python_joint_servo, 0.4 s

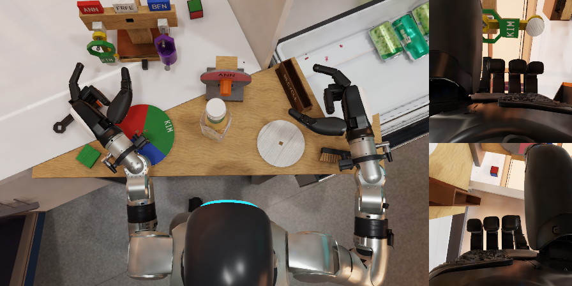R joints 12 -45 -20 -19 37 8 13, 331 -182 144, 47 83 31, 86 -50 5, 99, tips -67 41 191, -70 157 197, -56 85 122, -74 95 116, -93 101 109. L joints -1 13 9 -20 -11 6 39, 374 277 143, 91 -10 41, -10 -99 -1, 84, tips -25 -43 201, -26 -146 207, -29 -83 134, -49 -87 131, -70 -93 128. Camera 81 27 878, 18 0 -98, -1 -100 0
right.servo_j([0.212, -0.794, -0.344, -0.335, 0.640, 0.139, 0.220])
right.gripper.move(0.099)
right.move_thumb(-0.067, 0.041, 0.191)
right.move_index(-0.070, 0.157, 0.197)
right.move_middle(-0.056, 0.085, 0.122)
right.move_ring(-0.074, 0.095, 0.116)
right.move_little(-0.093, 0.101, 0.109)
left.servo_j([-0.019, 0.226, 0.163, -0.354, -0.195, 0.101, 0.680])
left.gripper.move(0.084)
left.move_thumb(-0.025, -0.043, 0.201)
left.move_index(-0.026, -0.146, 0.207)
left.move_middle(-0.029, -0.083, 0.134)
left.move_ring(-0.049, -0.087, 0.131)
left.move_little(-0.070, -0.093, 0.128)

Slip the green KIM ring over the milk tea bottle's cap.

left.servo_j([-0.122, 0.151, 0.114, -0.249, -0.082, 0.054, 0.809])
left.gripper.move(0.080)
left.move_index(-0.026, -0.147, 0.207)
